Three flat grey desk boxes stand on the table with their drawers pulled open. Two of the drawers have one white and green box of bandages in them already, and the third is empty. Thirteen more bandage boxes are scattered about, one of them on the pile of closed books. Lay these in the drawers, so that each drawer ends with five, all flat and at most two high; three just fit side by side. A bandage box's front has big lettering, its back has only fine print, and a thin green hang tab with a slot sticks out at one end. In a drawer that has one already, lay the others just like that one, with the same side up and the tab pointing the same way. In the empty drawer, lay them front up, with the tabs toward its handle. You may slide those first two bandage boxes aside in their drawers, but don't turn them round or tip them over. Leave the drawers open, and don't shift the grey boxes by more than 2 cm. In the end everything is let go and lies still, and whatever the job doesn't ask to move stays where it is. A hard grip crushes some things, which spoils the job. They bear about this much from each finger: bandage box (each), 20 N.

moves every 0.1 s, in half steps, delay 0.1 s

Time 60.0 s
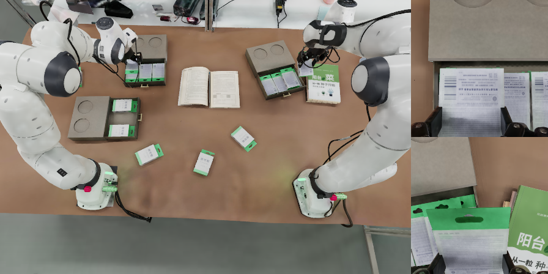C570 R627738437501600491597501523067e623618335 L398748448499597524600500505066e388618337

R380500464461486487500
R379502460461498487500
R403528462469500488500
R422550468476500491500
R463554483488500497500
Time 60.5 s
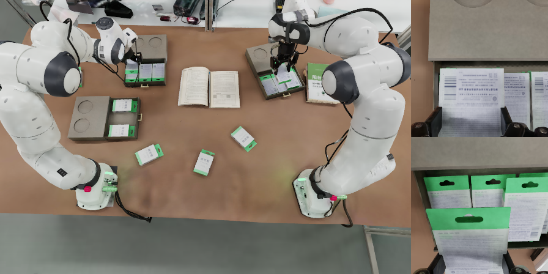C570 R598743426513591462595499530067e613628345 L398748448499597524600500505066e388618337

R488538497e501522522
R502510503e510504507
hold
hold
hold
